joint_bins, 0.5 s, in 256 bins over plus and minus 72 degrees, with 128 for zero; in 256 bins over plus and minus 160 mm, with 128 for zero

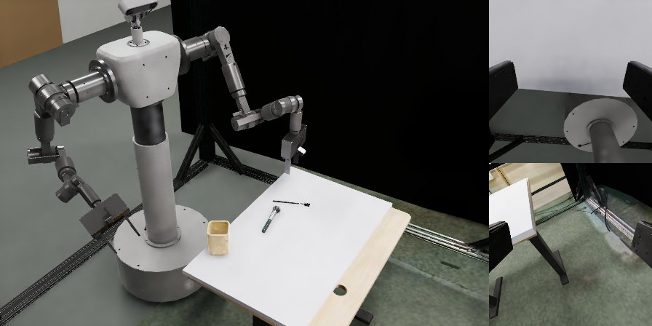R joints 68 -90 -67 -114 44 33 -20, 393 -425 94, 92 -1 -39, -14 -94 -31, 94. L joints -124 -96 105 -91 -5 126 -34, 537 358 104, -2 -1 -100, 25 -97 1, 84. Torso joints 179. Base. Camera 1597 -1067 1326, -57 60 -56, 73 69 0

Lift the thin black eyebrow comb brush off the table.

128 128 128 128 128 128 128 254 109 115 132 179 131 98 89 195 128 128 128 128
